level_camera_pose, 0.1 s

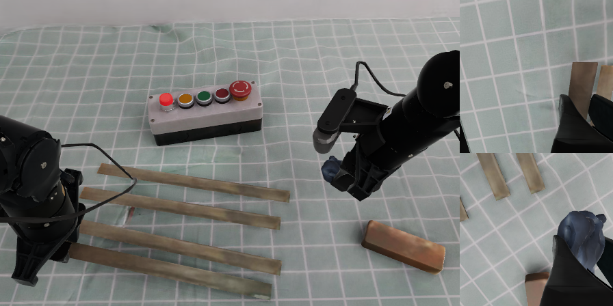R 147 443 293, -30 94 16, 55 4 83, 31. L -235 459 200, -17 99 1, 16 2 99, 21. Camera 517, -3 80 60, 100 3 0
R537611323470594516555504583031 L441615300483599501516502599021

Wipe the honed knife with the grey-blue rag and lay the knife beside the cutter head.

R527610319468593516549502587025 L441615300483599501516502599000
